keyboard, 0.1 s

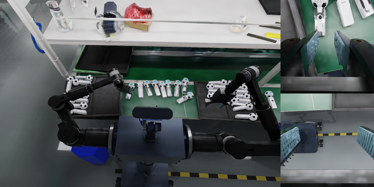R 489 976 464, -2 100 3, 100 2 -8, 84. L -108 1124 665, 9 93 36, 97 0 -26, 26. Camera 1321, -1 86 50, 100 1 0

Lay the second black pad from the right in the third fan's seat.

R> f1 w2 L> s1 z2
